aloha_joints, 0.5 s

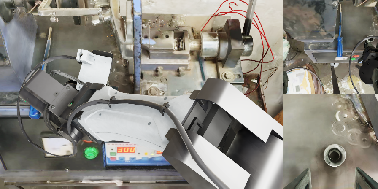R joints 58 120 78 -25 38 60, 328 99 366, 68 -7 -73, -16 -99 -5, 50. L joints 12 77 97 -83 5 11, 276 277 629, 46 1 -89, 1 -100 0, 98. Camera 3 17 1019, 43 -2 -90, 0 -100 2
[0.216, 1.348, 1.689, -1.450, 0.090, 0.186, 1.00, 1.014, 2.093, 1.355, -0.439, 0.663, 1.053, 0.51]

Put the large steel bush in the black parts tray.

[0.216, 1.348, 1.689, -1.450, 0.090, 0.186, 1.00, 1.012, 2.102, 1.369, -0.453, 0.706, 1.032, 0.51]
